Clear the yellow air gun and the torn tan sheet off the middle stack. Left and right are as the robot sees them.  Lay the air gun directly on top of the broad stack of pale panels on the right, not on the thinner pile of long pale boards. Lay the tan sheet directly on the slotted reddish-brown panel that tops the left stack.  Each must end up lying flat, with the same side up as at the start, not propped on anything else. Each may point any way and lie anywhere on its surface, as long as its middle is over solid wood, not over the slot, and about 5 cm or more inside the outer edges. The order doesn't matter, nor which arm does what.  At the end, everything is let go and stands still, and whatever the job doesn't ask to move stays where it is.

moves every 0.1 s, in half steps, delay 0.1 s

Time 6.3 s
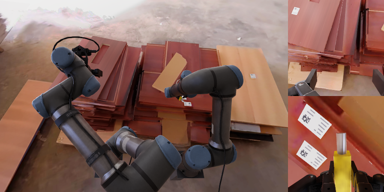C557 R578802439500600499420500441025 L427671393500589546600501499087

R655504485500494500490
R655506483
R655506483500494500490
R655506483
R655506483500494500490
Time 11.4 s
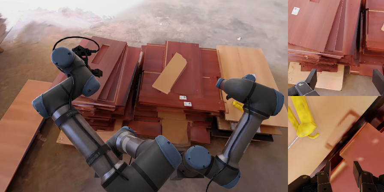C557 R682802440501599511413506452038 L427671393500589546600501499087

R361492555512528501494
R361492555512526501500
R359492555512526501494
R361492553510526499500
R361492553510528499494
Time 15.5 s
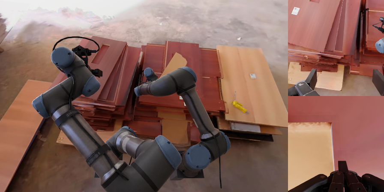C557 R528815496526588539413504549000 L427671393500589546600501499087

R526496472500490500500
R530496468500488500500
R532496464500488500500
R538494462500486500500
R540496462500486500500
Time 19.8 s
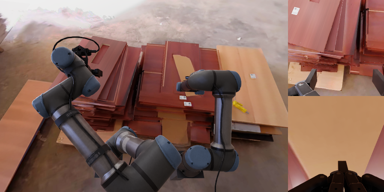C557 R608801498496583555401502489001 L427671393500589546600501499087

R576488628508500504500
R572490622506500502500
R569490618506500502500
R558498599
R549506581504500502500
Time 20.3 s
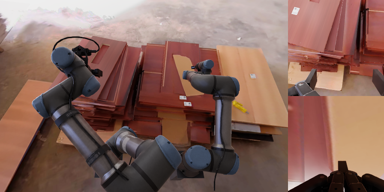C557 R624798527494580560401501489001 L427671393500589546600501499087

R540522568
R538532566502500502500
R533542554
R529544544
R515530523
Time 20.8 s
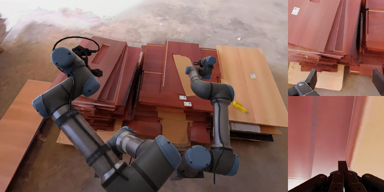C557 R633804543494578562401500489001 L427671393500589546600501499087

R507514510
hold
hold
hold
hold
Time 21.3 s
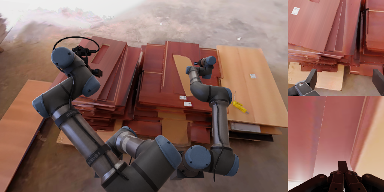C557 R634806545494579562401500489001 L427671393500589546600501499087

R502514502502500498500
R502528504506500496500
R502534504506500496500
R498532502
R492522500498498500500
R484518499
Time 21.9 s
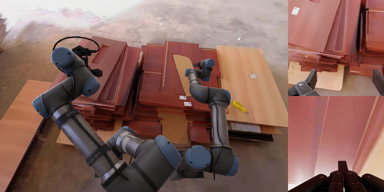C557 R635812546495577563401502489001 L427671393500589546600501499087

R476508495494496500500
R469504492494496498500
R470496494494496498500
R468492496494496500500
R466494494490492499500
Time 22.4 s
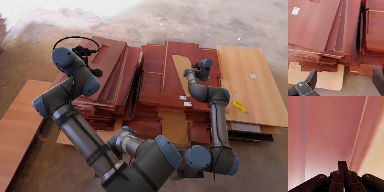C557 R629815544494580560401502486000 L427671393500589546600501499087

R463492490486490497500
R459492488484486497500
R457494487484486499500
R453494483484486503500
R449492483486486505500
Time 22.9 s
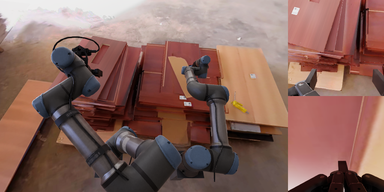C557 R621815541490587549403501477000 L427671393500589546600501499087

R447492477492484506500
R444492475498484504500
R444492473500484502500
R444492473500486500500
R446492471500486500500
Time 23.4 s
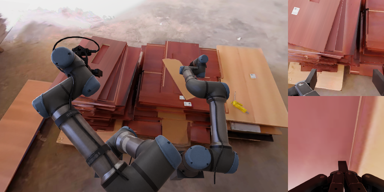C557 R609815535481589542406497466000 L427671393500589546600501499087

R448492471502488500500
R448492469502488500500
R448494467502488502500
R450492467500490502500
R454492471500490500500
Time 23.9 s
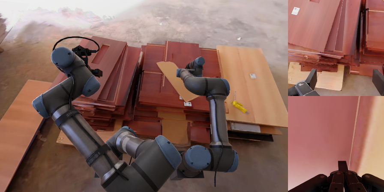C557 R598815527477588541410496457000 L427671393500589546600501499087

R471492484
R488492495
R498492502
R498492502
R498492502
R498494502
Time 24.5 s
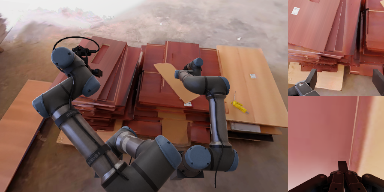C557 R593814524476589539411496454000 L427671393500589546600501499087

R500496502
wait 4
R492498493
R483500485500498500500
R477500477500496500500
R476504473500494500500
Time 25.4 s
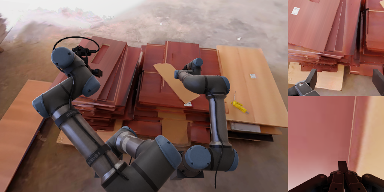C557 R591813523476588540412497453000 L427671393500589546600501499087

R474504470500494500500
R472506468500494500500
R500500500500500500500
R500500500
R513500517
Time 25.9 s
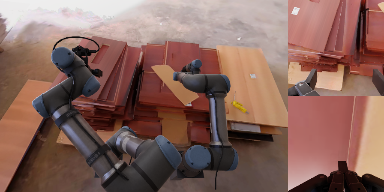C557 R588812520475588540413497451001 L427671393500589546600501499087

R502508498
R502508498
R502508498
R502510496
R502510496
R502506496
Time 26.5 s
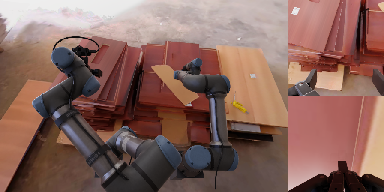C557 R589812521475588540413497451001 L427671393500589546600501499087

R500504498
hold
hold
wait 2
R500510500498498500500
R500522498498496500500
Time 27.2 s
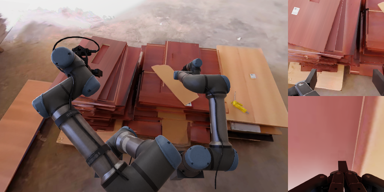C557 R589813521475588540413497452001 L427671393500589546600501499087

R491518489
R485508479500496500500
R476498475
R475496478500496500500
R474496472
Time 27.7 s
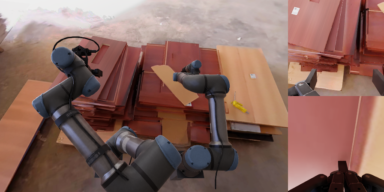C557 R587816517474589538414497449000 L427671393500589546600501499087

R500500500
R500500500
R515500523
R509502517
R502500506
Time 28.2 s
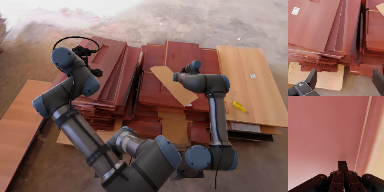C557 R587815517474589538414497449001 L427671393500589546600501499087

hold
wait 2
R492500493
R485498483
R481496477
R480496475
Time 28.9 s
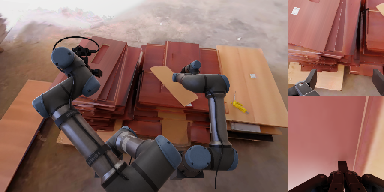C557 R585815516474589538414497449001 L427671393500589546600501499087

R500500500
hold
R517502523
R508502506
R506502504
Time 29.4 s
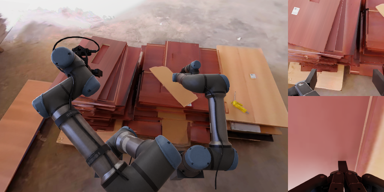C557 R586815516474589538414497448000 L427671393500589546600501499087

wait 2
R500498498
R500494498
R498494496
R496494496
R496492496
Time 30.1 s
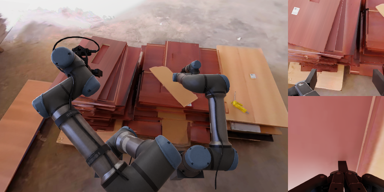C557 R586816516474589538414496448000 L427671393500589546600501499087

R496492498
R496492498
R496492500
R498490500
R498490502
